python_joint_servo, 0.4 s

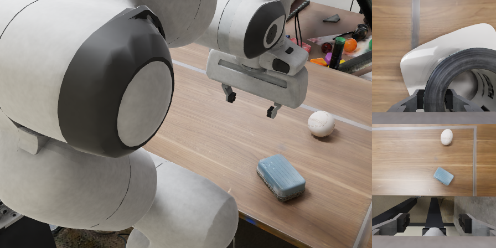R joints 1 -38 -1 -159 -1 120 46, 324 -251 300, -2 0 -100, -1 -100 0, 78. L joints 14 30 7 -124 -7 153 71, 517 456 56, -2 0 -100, 0 -100 0, 28. Camera -328 -514 829, 64 41 -64, 54 -84 0
right.servo_j([0.009, -0.672, -0.014, -2.778, -0.009, 2.087, 0.799])
right.gripper.move(0.078)
left.servo_j([0.247, 0.516, 0.123, -2.168, -0.125, 2.662, 1.247])
left.gripper.move(0.028)

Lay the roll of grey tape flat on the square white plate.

left.servo_j([0.248, 0.518, 0.119, -2.172, -0.129, 2.679, 1.251])
left.gripper.move(0.000)
